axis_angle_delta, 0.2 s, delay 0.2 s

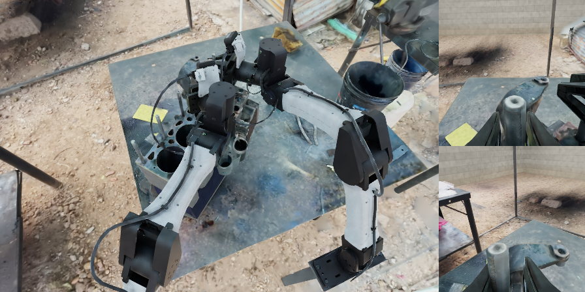R 601 -126 298, 71 71 -5, 71 -71 -1, 22. L 552 -65 297, 100 4 -5, 4 -100 -1, 21. Camera 47 69 773, 50 -20 -84, -37 -93 0

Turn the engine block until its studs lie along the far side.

right position: -1.4 -1.6 1.9; rotation: 0.00 -0.83 0.56 2.2; gripper: 0.0
left position: -1.8 -1.6 2.0; rotation: -0.64 -0.42 -0.64 3.7; gripper: 0.0
